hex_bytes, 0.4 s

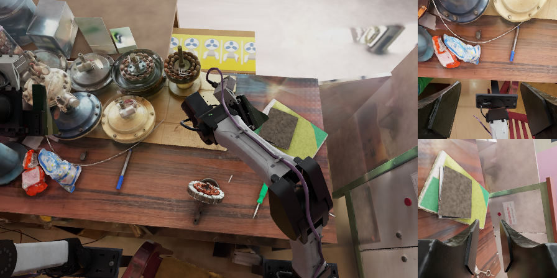R 147 646 374, 73 29 62, 54 -81 -25, 30. L -390 507 268, 3 88 48, 100 -2 -3, 87. Camera 827, 0 90 43, 100 0 0

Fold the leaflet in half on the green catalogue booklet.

8097FD7F67F9801809A5E800800800800800800000
